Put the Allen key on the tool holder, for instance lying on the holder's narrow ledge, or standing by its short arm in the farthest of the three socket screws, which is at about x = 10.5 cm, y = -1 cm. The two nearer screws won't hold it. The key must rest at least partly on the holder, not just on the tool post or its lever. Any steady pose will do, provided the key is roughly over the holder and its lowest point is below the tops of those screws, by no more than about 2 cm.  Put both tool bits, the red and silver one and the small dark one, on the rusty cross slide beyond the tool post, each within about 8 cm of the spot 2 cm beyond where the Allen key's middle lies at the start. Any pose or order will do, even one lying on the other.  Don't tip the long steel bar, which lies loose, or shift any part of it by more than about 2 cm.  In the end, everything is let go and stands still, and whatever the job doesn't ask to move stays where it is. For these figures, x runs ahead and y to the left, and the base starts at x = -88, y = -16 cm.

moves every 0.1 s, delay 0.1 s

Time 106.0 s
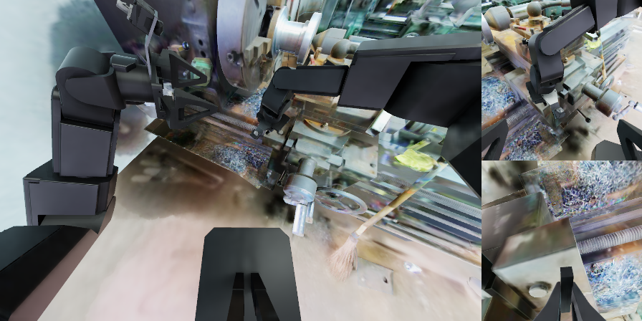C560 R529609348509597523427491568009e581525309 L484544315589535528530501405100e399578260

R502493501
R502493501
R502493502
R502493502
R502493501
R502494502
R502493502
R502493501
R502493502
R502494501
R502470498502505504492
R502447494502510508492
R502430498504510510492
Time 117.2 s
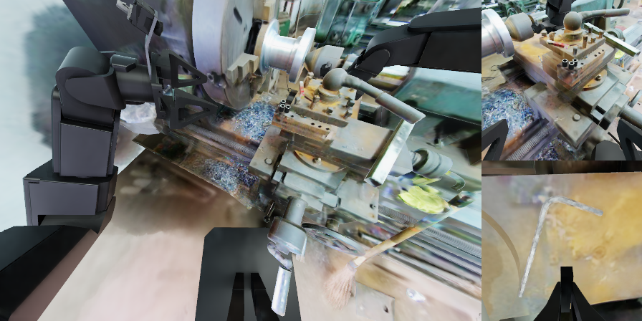C560 R583588357502599516550485585008e615505289 L482545316589535528530501405100e397579261

R504519509
R505518508e493515508
R504517506e494514507
R502515506
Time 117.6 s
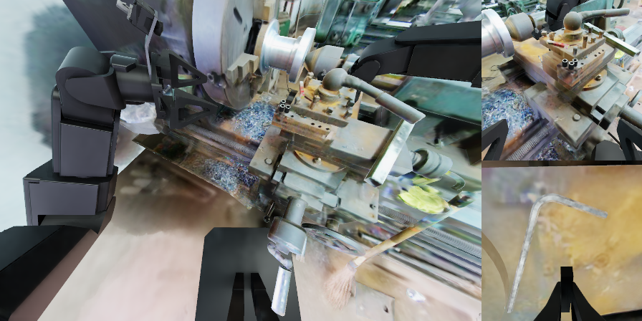C560 R585594359503599516550485585008e613509291 L482545316589535528530501405100e397579261

R501511507
R501510506
R500512504
R500513503
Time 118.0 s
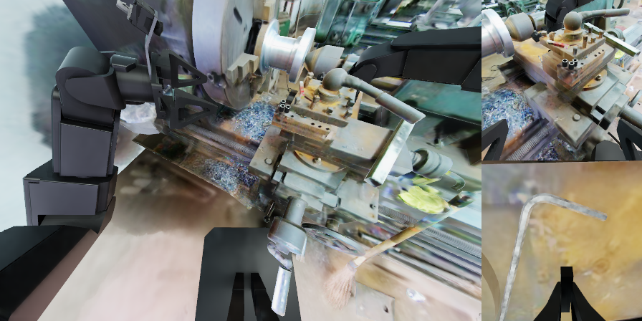C560 R585596360503599516550485585008e613511292 L482545316589535528530501405100e397579261

R499511502
R499509501
R499507501500500498514
R499507501500500498512
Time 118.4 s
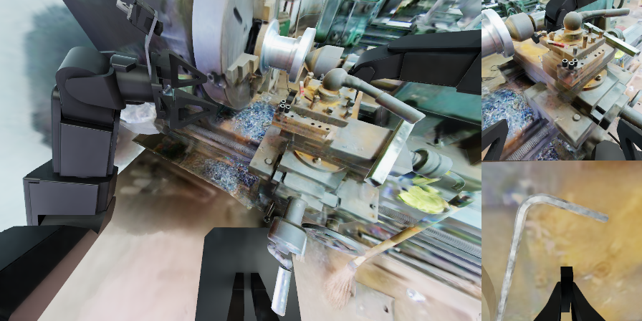C560 R586597361503599516551484585009e612512293 L482545316589535528530501405100e397579261

R498507500499499499510
R497507499
R498507500
R498507500
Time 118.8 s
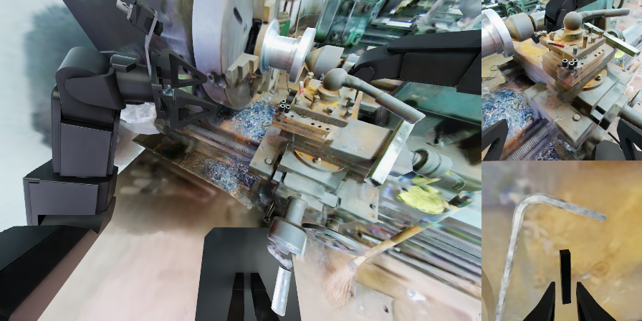C560 R586597361504599516551484585019e612512293 L482545316589535528530501405100e397579261

R498507500
R498507500
R498507500
R499505500
R500502501
hold
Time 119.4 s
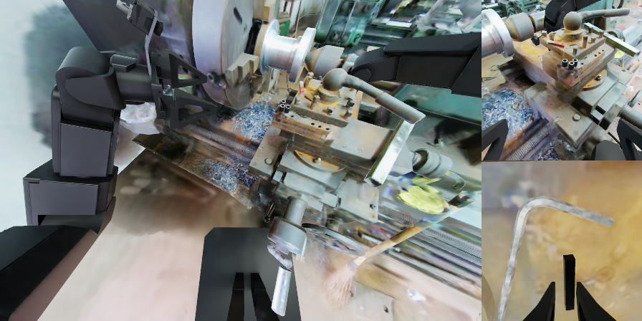C560 R585599361504599515550485585019e611513293 L482545316589535528530501405100e397579261

hold
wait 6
R496478493
R493457486
R489437490502498504500
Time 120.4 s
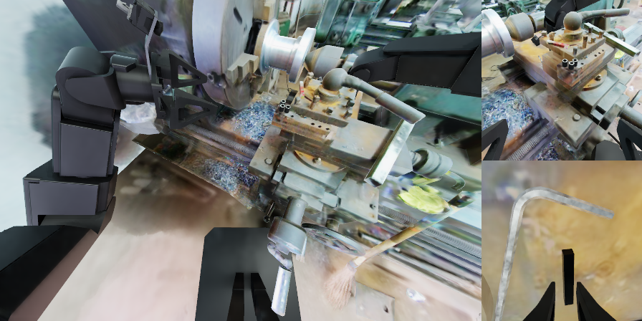C560 R586599360508599514551484585019e611513293 L482545316589535528530501405100e397579261

R495430498504498505500
R498433500504499505500e516478480
R499436499504500505500e515481480
R499436499504500505500
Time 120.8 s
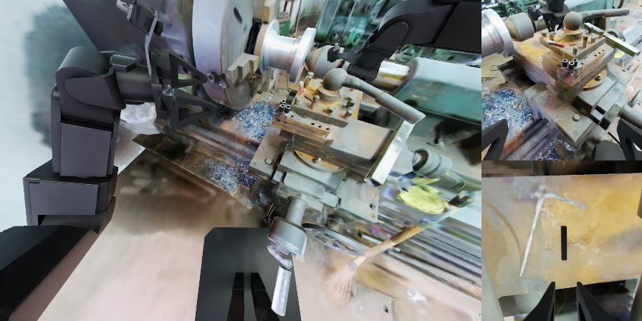C560 R584572361503599516551485585019e616500289 L482544320590535527529501404100e397578266

R500433499504499504500
R491436498504501505500
R487442496504503504500
R477459491502509503500
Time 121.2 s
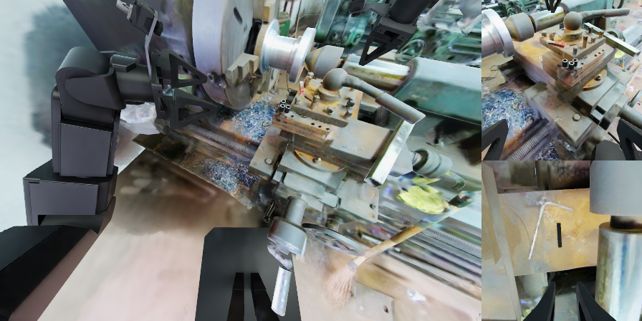C560 R582549361499598519553485583019e618492285 L482544320590535527529501404100e397578266

R469471488501515503500e493473495
R461482483499512502506e488472499
R459486483499511499506
R467493485498506500500
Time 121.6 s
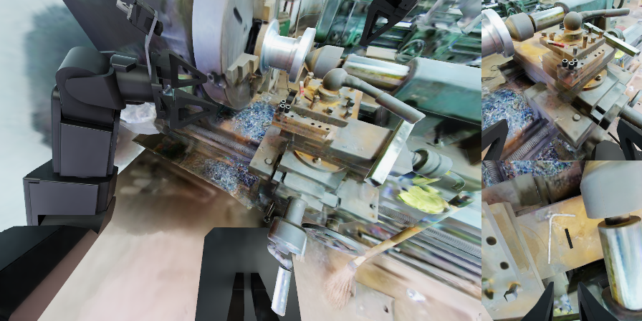C560 R572540356499598521573487567022e616485280 L482545316589535528530501405100e397579261

R469493484498506501500
R468489486499513502500e481474502
R469488486499507501500e479471501
R469488486500506498500
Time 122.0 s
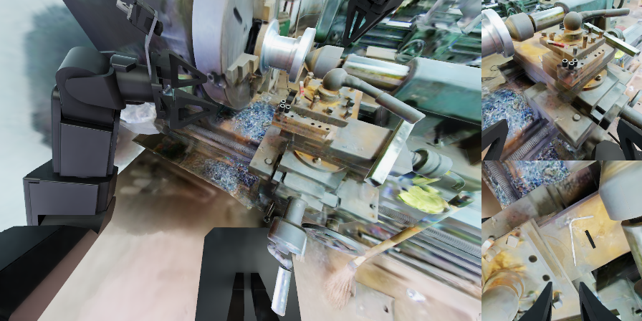C560 R562539353498598518584492554023e611481282 L482545316589535528530501405100e397579261

R469492485499513501500
R472493485499508500500
R470494482499508500500
R470496480498515501500e477484505
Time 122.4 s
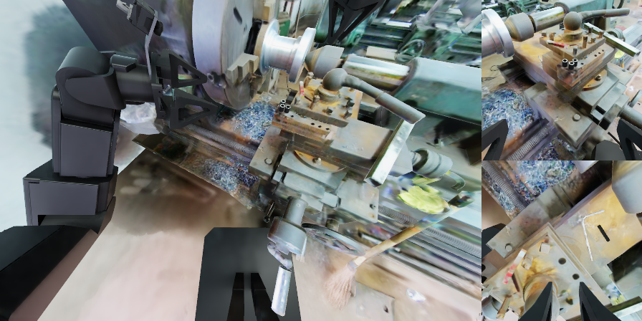C560 R551537349502599517591491541023e603474285 L482545316589535528530501405100e397579261

R470500477497514500500e476487507
R475503476497513498500
R482510474495515500500
R483512476495513500500
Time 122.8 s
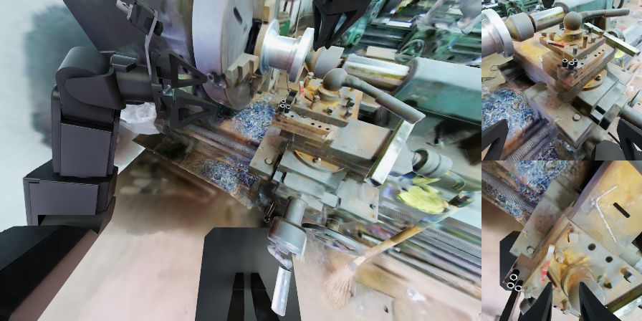C560 R541537345506599512599493510023e593470293 L482544320590535527529501404100e397578266

R487511481496506499500e496514512
R491512487497501500500e501518511
R494515490498500502500
R497515490498501500500
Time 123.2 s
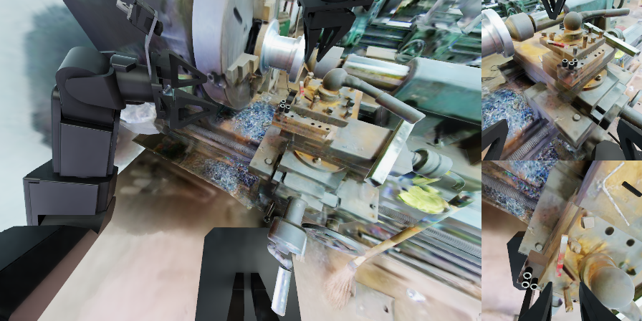C560 R537541341507599508600493499023e591474297 L482544320590535527529501404100e397578266

R498511490
R497508491498500500500
R496508491
R496508492
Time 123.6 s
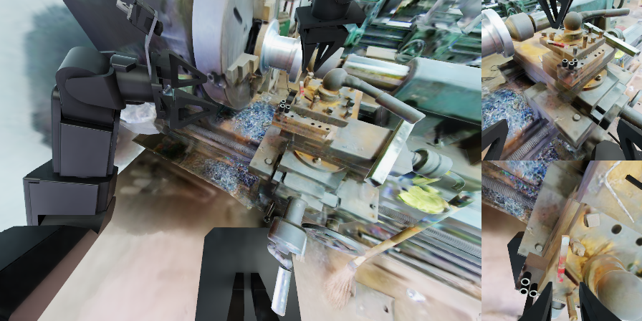C560 R537545340508599508600492496023e591478299 L482544320590535527529501404100e397578266

R496508491498499501500
R496507491e502510505
R497504492
R498502494
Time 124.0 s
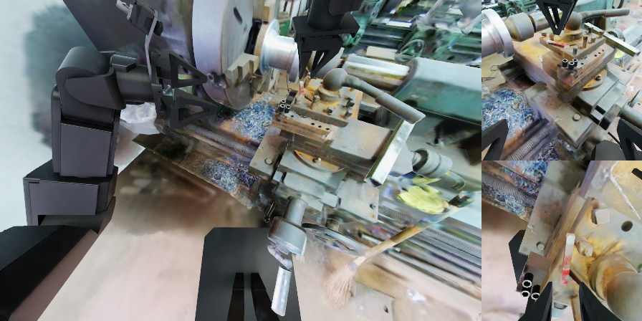C560 R536548339507600506600493495023e591481300 L482544320590535527529501404100e397578266

R500499495
R500499495
R500499497
R500499497
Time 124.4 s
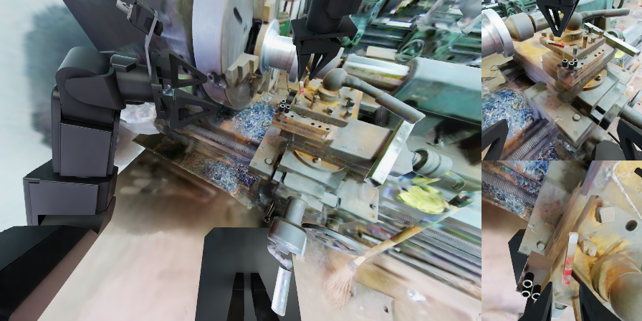C560 R536549338507600506600493496023e591481301 L482544320590535527529501404100e397578266

R500499497
R500499497
R501499497
R501499497
R501499498
R500499498
R500499498
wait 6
R502505500
R504511501
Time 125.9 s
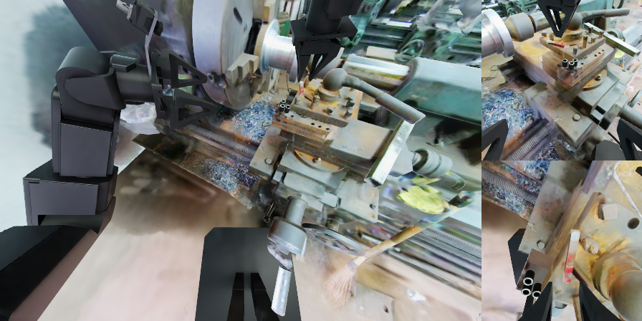C560 R535549338507600506600493497023e591482301 L482544320590535527529501404100e397578266

R505518499499501500500
R507520499
R505515499
R503511500
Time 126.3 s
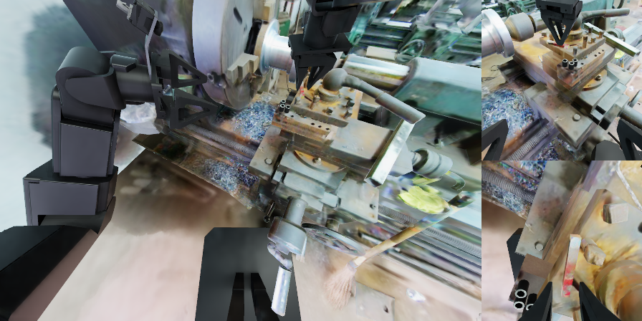C560 R536554337507600505600493497023e592485302 L482544320590535527529501404100e397578266

R502509501
R502509501
R503507501
R503505501
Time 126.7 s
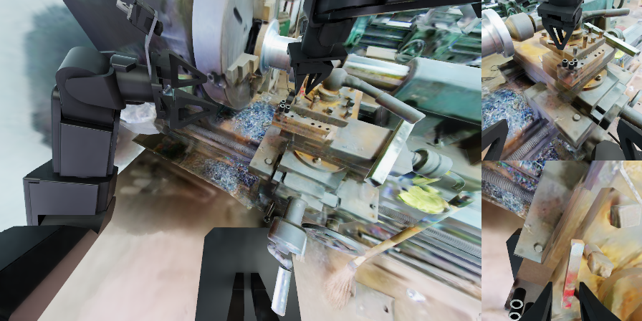C560 R536557337507600505600493497023e592488303 L482544320590535527529501404100e397578266

R503505501
R503505501
R503505501500501499477
R503505501500501499477
R502503500499501500490
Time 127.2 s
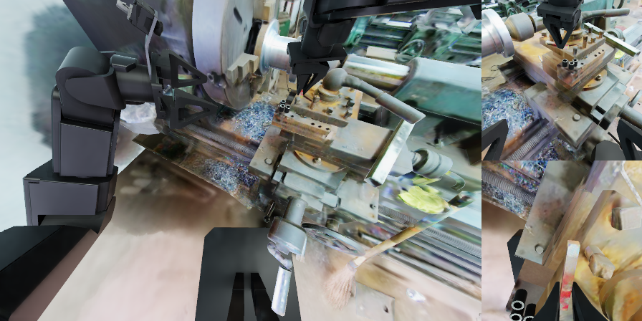C560 R536558337507600506600494496009e593488303 L482544320590535527529501404100e397578266

R502502500499500500494
R502502500499500500494
R502502500499501500494
R502496500
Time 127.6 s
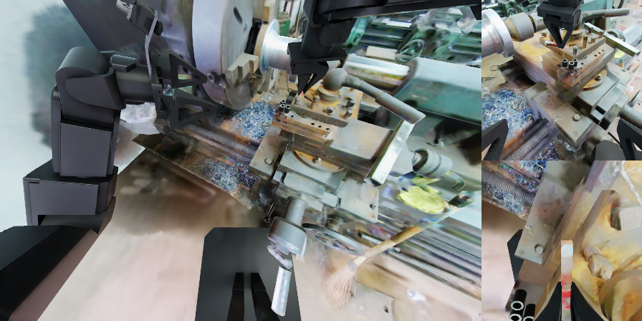C560 R536558337506600506600494496007e593488303 L482544320590535527529501404100e397578266

R501489501
R500479503
R499470505
R499477506
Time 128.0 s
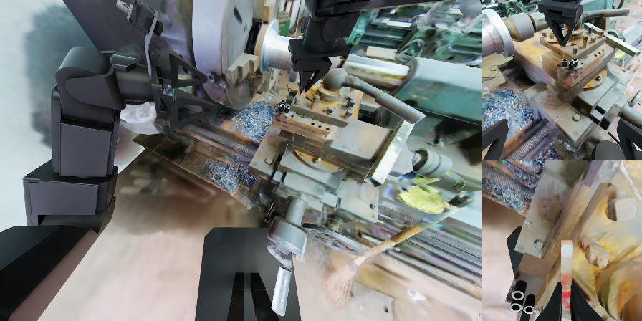C560 R536554336507600504600493497007e593486302 L482544320590535527529501404100e397578266

R500489506
R500497503
R500497503
R500497503
R500497503
R500497503
R500497503
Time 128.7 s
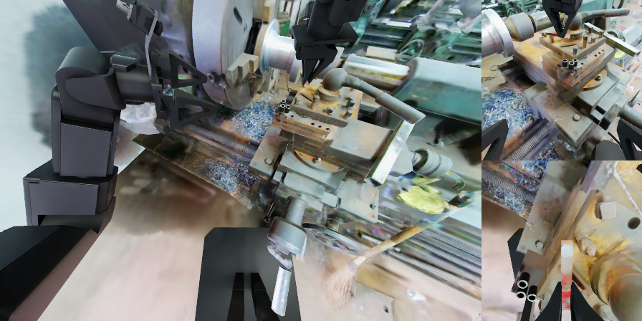C560 R537551337507600506600493497007e593483300 L482544320590535527529501404100e397578266

R499497502
R498496501
R498497501
R499497501
R499498501
R499498501
R499498500
R499498500
R499498500
R499498500
R499498500
R499498500
R499498500
hold
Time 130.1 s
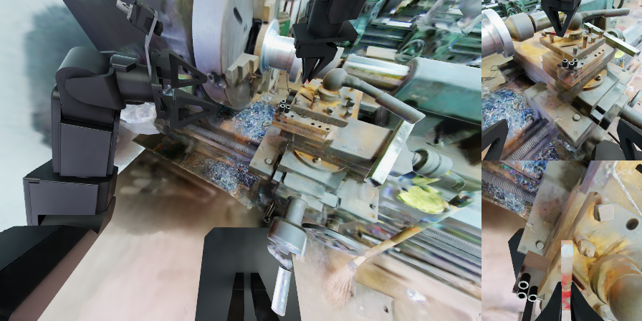C560 R536550338507600505600493496007e592482300 L482544320590535527529501404100e397578266

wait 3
R503479505501498500494
R506459511501497500494
R513460520505492501494
R518478523506486502494
R527495519503486501494
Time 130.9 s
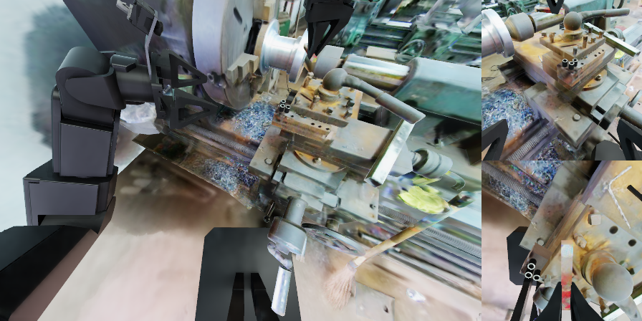C560 R536538340505600508600494507007e592473296 L482544320590535527529501404100e397578266

R531496521503487501494
R528493520504486502494e521496484
R529493519505486502494e520495483
R536495518504486502500
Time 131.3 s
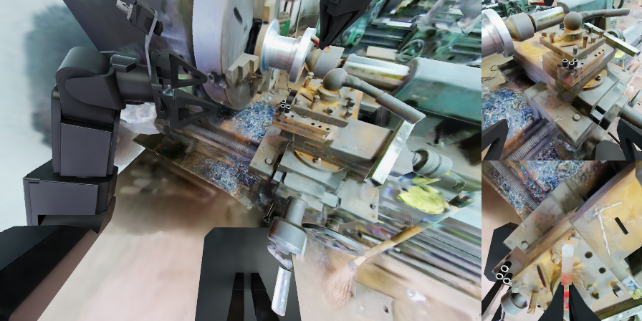C560 R544536348500599514592495538006e601474290 L482544320590535527529501404100e397578266

R539500518503485502494
R544506514502488502494
R545513510500490502494
R538516506499493501494e518510490
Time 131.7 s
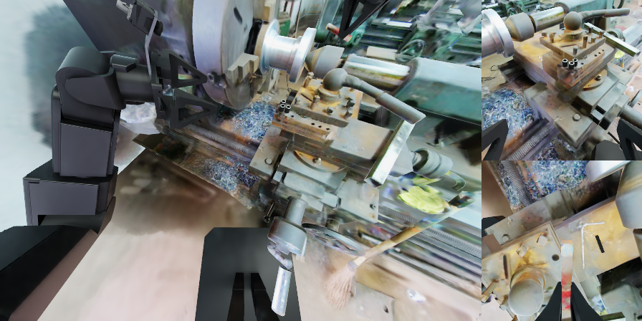C560 R554534352494598518581494559007e609475285 L482544320590535527529501404100e397578266

R539516507500493501494e516510491
R540514505500489500494
R540510507501493501494
R539517507501493502494
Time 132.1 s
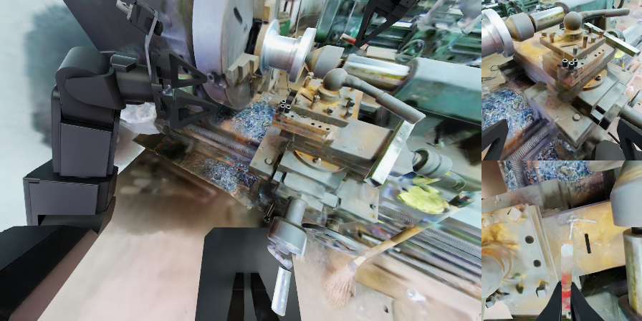C560 R567538353490598516567495574007e615479281 L482544320590535527529501404100e397578266

R538522505500488502494
R534519504499493501494
R530524505499500499494
R524531501499499498494
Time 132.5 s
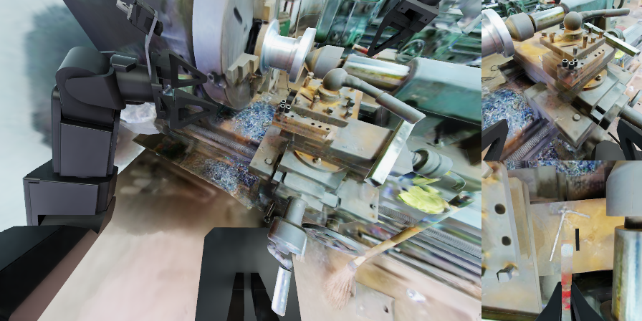C560 R579544355486598516554494584007e619485280 L482544320590535527529501404100e397578266

R524540498497499497494
R523542496496501496494
R519542496496502496494
R516543495496501497494e506525505
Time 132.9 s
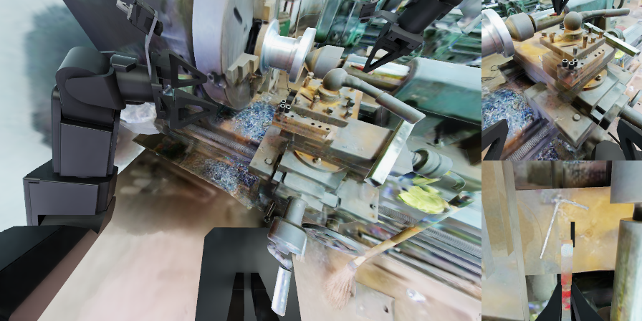C560 R584554356489598514551493586007e620489281 L482544320590535527529501404100e397578266

R514532496497501497494e506522502
R510531497
R511532499
R511541496498501499494
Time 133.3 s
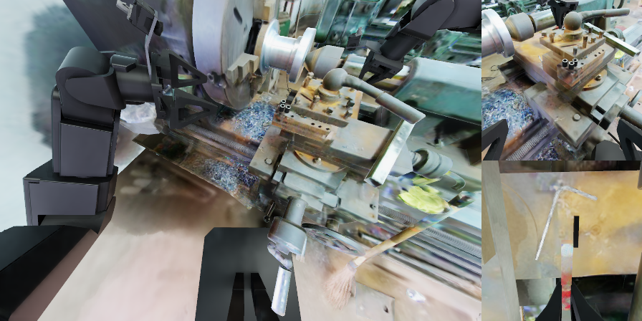C560 R587568356492599512550493586007e620496284 L482544320590535527529501404100e397578266

R511533494497501498494
R509530496
R507535498
R506543495497502499494
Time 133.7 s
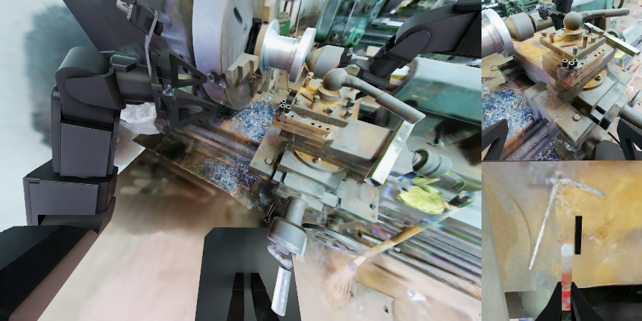C560 R589579356492599513550493586007e620501285 L482544320590535527529501404100e397578266

R504534495497501499494e500521505
R503526499e499518504
R503522501
R504520501
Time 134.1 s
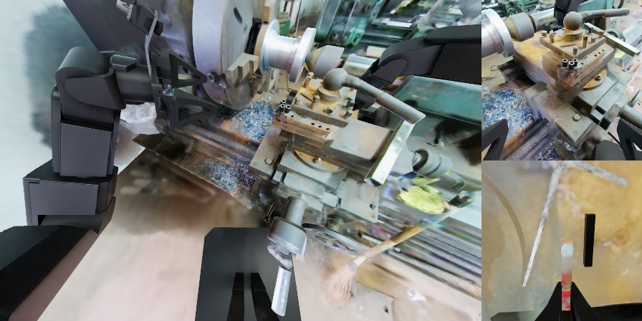C560 R590591355493599510551495586007e620508287 L482544320590535527529501404100e397578266

R503518500
R503516499
R504515498
R504514498
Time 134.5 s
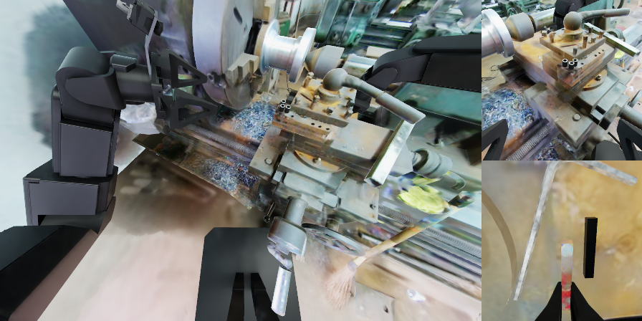C560 R590595356493599511551494586007e619510289 L482544320590535527529501404100e397578266

R503513498
R503513498
R503513497
R503512497
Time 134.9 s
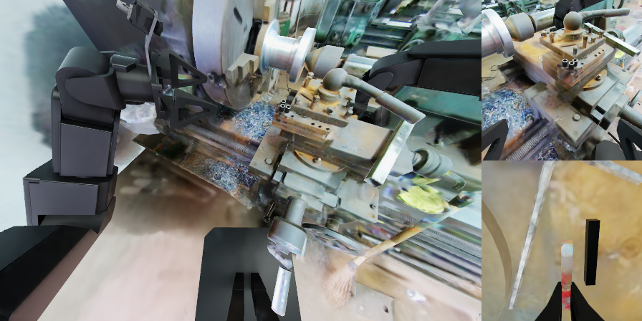C560 R590598356493599511552494586007e618512290 L482544320590535527529501404100e397578266

R503510497
R503508497499500499514
R503507497499500499513
R503507496499500499510
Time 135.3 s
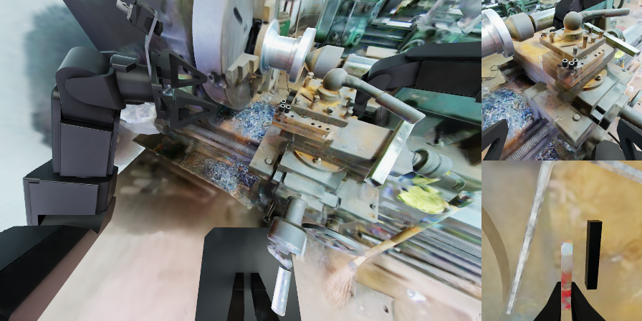C560 R590599356493599511552495586013e618512290 L482544320590535527529501404100e397578266

R503506497
R503507496
R503507496
R503507496
R503506496
R503507496
R503507496
R503507496
R503507496
R503507496
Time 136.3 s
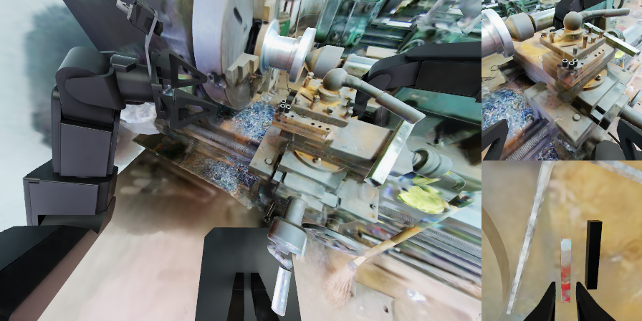C560 R590599356493599511552495586018e618512290 L482544320590535527529501404100e397578266

R502505497
R502502499
hold
hold
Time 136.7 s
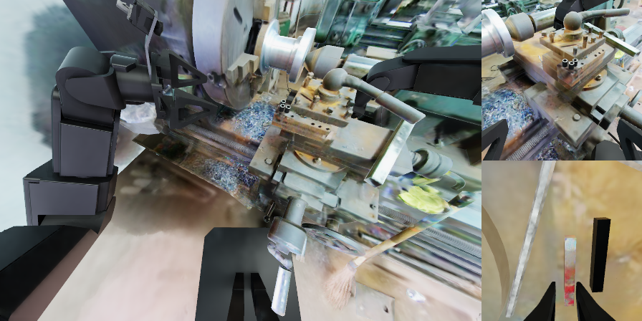C560 R591601355493599510551495586018e618513290 L482544320590535527529501404100e397578266

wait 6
R497488500500500502500
R493478500499500503500
R479470504497501508500
R471464509497502512500
R474476511500500508500
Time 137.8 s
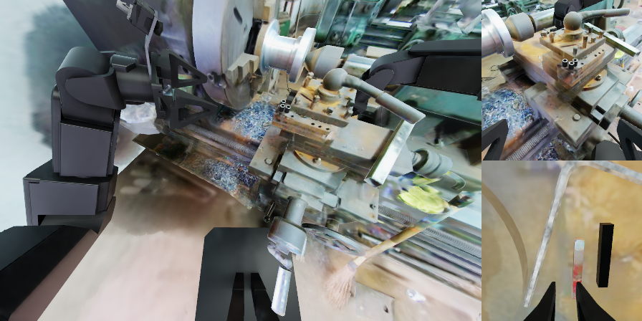C560 R586596354486599504553503585018e617512290 L482544320590535527529501404100e397578266

R480487511502499503500
R484492507
R486492506
R486492505500500502500
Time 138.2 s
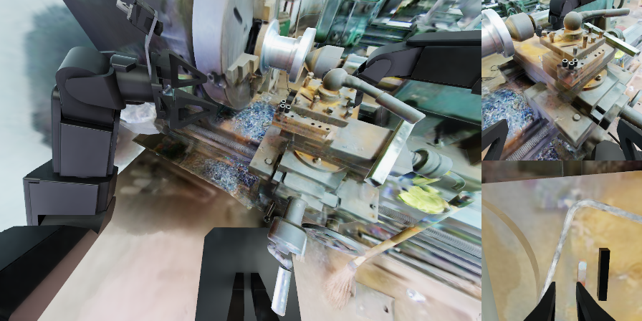C560 R581593356483598504552505585018e616511292 L482544320590535527529501404100e397578266

R486492505
R487493505
R488493505e497502503
R489493504e498502502
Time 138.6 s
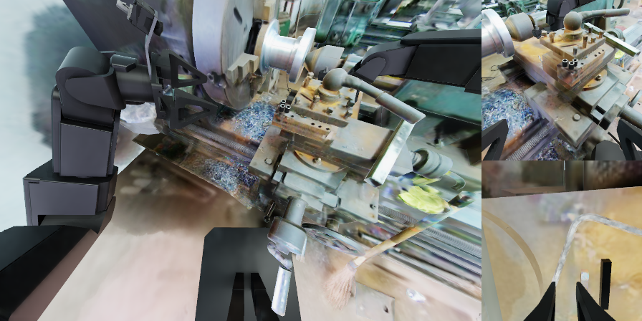C560 R578592358482598504553506585018e614511294 L482544320590535527529501404100e397578266

R490496502
R494500499
R495499499
R495498500
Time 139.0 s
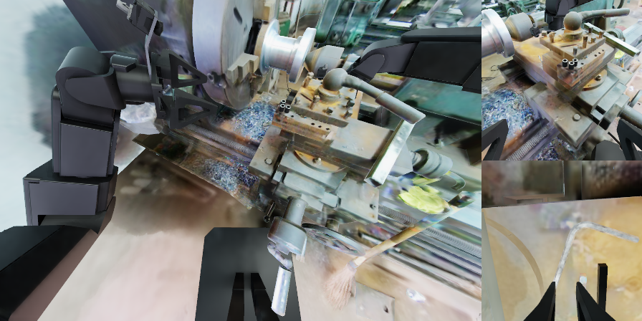C560 R576591359481598505553506585018e614512294 L482544320590535527529501404100e397578266

R495498500
R496498500
R497498500
R497498500
R497498500
R497499500
R497498500
R497499500
R497498500
R497498500
R497498500
R495508500500501501507
R493519500500502501507
R493524499499502501500
R496522500
R500515501
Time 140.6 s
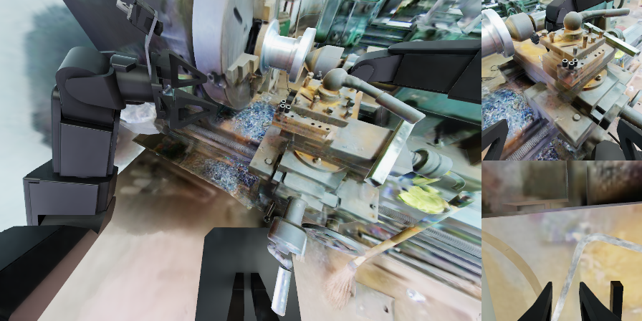C560 R573597358479598505555508583024e613515295 L482544320590535527529501404100e397578266

R501511501
R501507501
R500504501
R499502501
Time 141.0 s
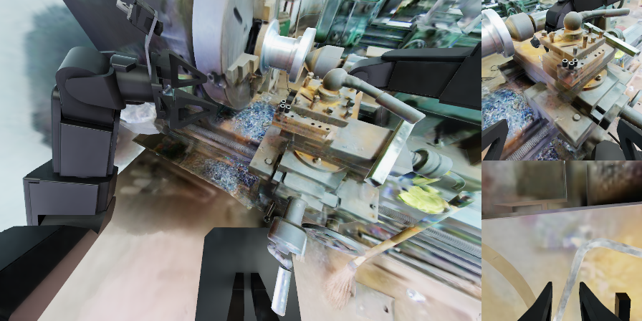C560 R573601359479598505555507583024e612517296 L482544320590535527529501404100e397578266

R500502501
R500502501500501499477
R500502501500501499477
R498502499500499500489
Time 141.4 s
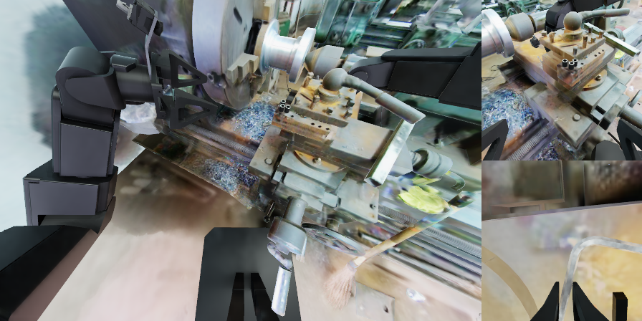C560 R573601359479598506556507582012e612517296 L482544320590535527529501404100e397578266

R498502499500499500493
R499502499500499500493
R499502499499499500493
R500491499
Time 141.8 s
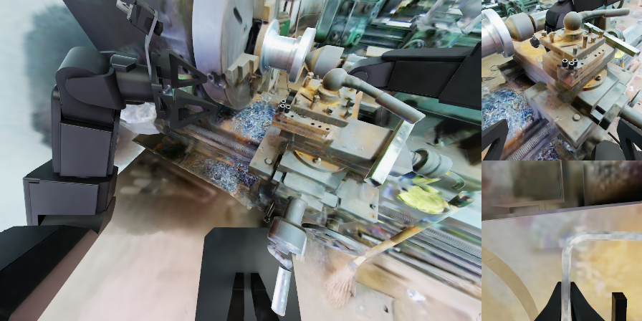C560 R573601359480598506556507583008e612517296 L482544320590535527529501404100e397578266

R501480500
R502471502
R502464505
R502474503e509492492
